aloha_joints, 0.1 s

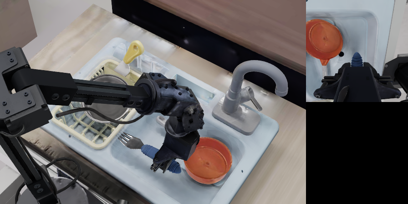R joints -28 -7 40 4 62 61, 187 -96 79, -12 7 -99, -99 3 12, 24. Camera -161 -312 794, 49 35 -80, 58 -82 0
[-0.495, -0.124, 0.694, 0.065, 1.082, 1.058, 0.48]

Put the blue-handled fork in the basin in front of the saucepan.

[-0.507, -0.041, 0.692, 0.073, 1.070, 1.039, 0.00]
